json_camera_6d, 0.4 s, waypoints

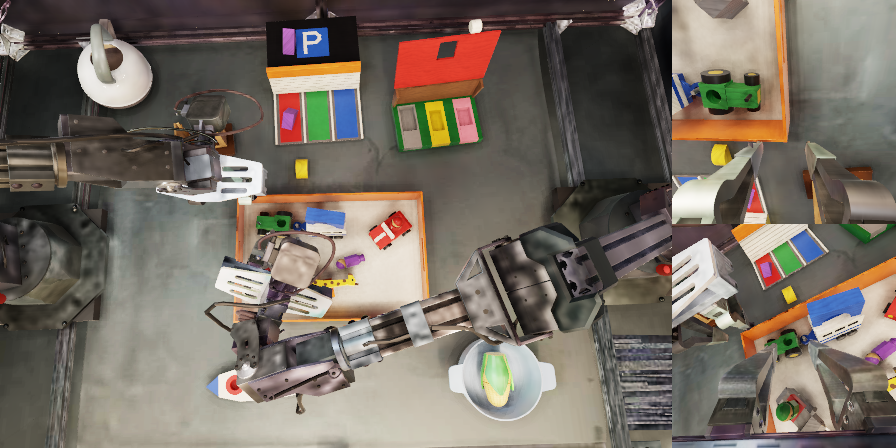R -76 24 637, 5 -68 73, 92 31 22, 33. L -163 -48 692, 12 5 99, -99 -1 13, 38. Camera 725, -2 -22 -98
{"right": {"position": [-0.076, 0.024, 0.637], "rotation": [0.378, -0.665, -0.644, 0.924, 0.309, 0.223], "gripper": 0.033}, "left": {"position": [-0.163, -0.048, 0.692], "rotation": [-0.020, 0.999, -0.050, -0.992, -0.014, 0.126], "gripper": 0.038}}

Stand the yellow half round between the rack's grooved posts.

{"right": {"position": [-0.077, 0.024, 0.637], "rotation": [0.381, -0.662, -0.645, 0.923, 0.312, 0.225], "gripper": 0.033}, "left": {"position": [-0.099, -0.088, 0.701], "rotation": [0.008, 0.987, -0.159, -0.998, 0.017, 0.055], "gripper": 0.038}}
